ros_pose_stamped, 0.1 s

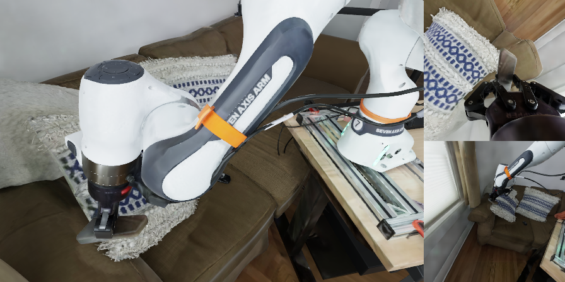R 721 164 380, 27 2 -96, 6 100 3, 47. Camera 557 460 844, -13 -74 -66, -98 17 0
pose: {position: {x: 0.7209, y: 0.1638, z: 0.3797}, orientation: {x: 0.033, y: 0.990, z: 0.012, w: 0.135}}
gripper: {position: 0.0468}

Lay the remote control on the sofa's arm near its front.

pose: {position: {x: 0.8063, y: 0.2000, z: 0.3419}, orientation: {x: 0.109, y: 0.984, z: -0.015, w: 0.137}}
gripper: {position: 0.0074}
